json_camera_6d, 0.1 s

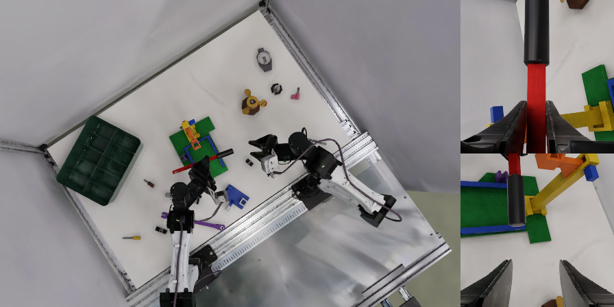R 77 -16 1149, -94 4 33, -19 -88 -43, 40. L -80 29 1202, 62 -68 39, 8 55 83, 14. Camera 1425, 0 -8 -100
{"right": {"position": [0.077, -0.016, 1.149], "rotation": [-0.272, 0.464, -0.843, -0.190, -0.885, -0.425], "gripper": 0.040}, "left": {"position": [-0.080, 0.029, 1.202], "rotation": [0.781, 0.481, -0.398, 0.081, 0.554, 0.829], "gripper": 0.014}}

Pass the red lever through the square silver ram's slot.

{"right": {"position": [0.077, -0.016, 1.149], "rotation": [-0.272, 0.464, -0.843, -0.190, -0.885, -0.425], "gripper": 0.039}, "left": {"position": [-0.051, 0.008, 1.162], "rotation": [0.774, 0.573, -0.270, 0.021, 0.402, 0.915], "gripper": 0.000}}
